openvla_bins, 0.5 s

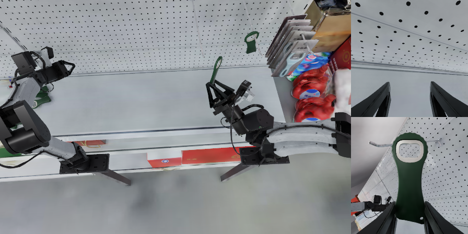R 124 -108 696, -59 -81 -2, 55 -42 72, 35. L -481 -221 929, 29 -46 84, 88 -20 -42, 52. Camera 928, -1 -39 -92

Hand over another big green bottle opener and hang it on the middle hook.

150 127 118 148 144 136 0 84 144 138 109 102 134 137
